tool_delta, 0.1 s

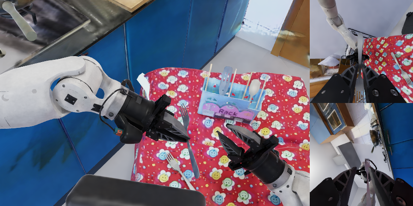R 170 595 366, -75 -45 48, -54 84 -6, 33. L 63 557 333, 84 49 -23, -51 85 -7, 8. Camera 849, 0 79 61, 100 0 0

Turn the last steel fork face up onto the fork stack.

R500500500500500500499 L488511515496498494493
